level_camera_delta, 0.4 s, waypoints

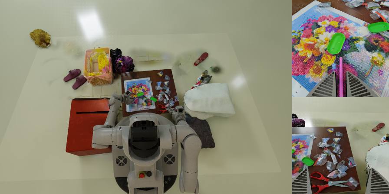R 257 1248 550, -1 61 79, 100 -2 3, 119. L -133 1443 719, 41 83 38, 69 0 -73, 19. Camera 1484, 0 89 46, 100 0 0

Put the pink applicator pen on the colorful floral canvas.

L502522502500500500502
